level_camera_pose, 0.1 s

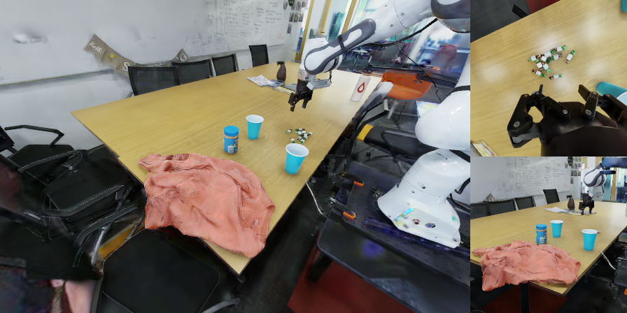R 372 408 973, 2 100 0, -87 2 -50, 88. Camera 565, 2 61 79, 100 -4 0
R593602493502600500413502450088

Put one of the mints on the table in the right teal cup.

R595605491500600499415500447088
